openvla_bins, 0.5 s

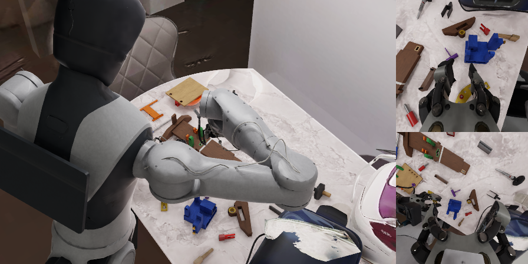R 92 26 1573, 13 39 91, 97 14 -20, 121. L -45 164 1663, 79 60 11, -41 66 -63, 31. Camera 1398, 0 -69 -72

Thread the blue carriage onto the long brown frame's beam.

128 128 128 128 128 128 255 138 142 123 128 137 137 64
